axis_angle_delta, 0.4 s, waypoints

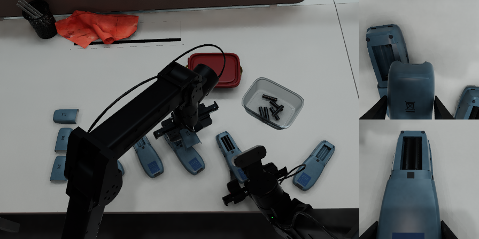R 288 -77 13, 71 36 -60, 46 -89 1, 53. L 368 64 63, -2 2 -100, 48 -88 -3, 42. Camera 13 8 882, 43 9 -90, 5 -100 -8

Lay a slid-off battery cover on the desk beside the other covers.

right position: 0.1 -0.1 1.8; rotation: -0.51 -0.16 0.84 0.3; gripper: 1.2
left position: 0.7 11.3 0.7; rotation: -0.79 -0.47 -0.40 1.2; gripper: 0.0
